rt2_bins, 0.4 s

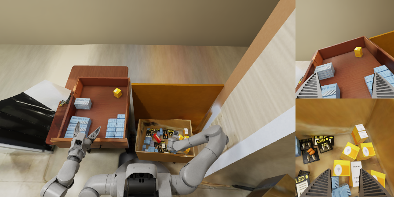R 404 -299 -256, 36 -28 -89, -28 -94 19, 63. L 328 333 226, 93 0 -38, -11 -96 -26, 119. Camera -89 -10 1136, 57 -2 -82, 0 -100 2

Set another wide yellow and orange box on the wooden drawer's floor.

0 128 128 128 128 128 128 120 128 128 128 128 128 128 2
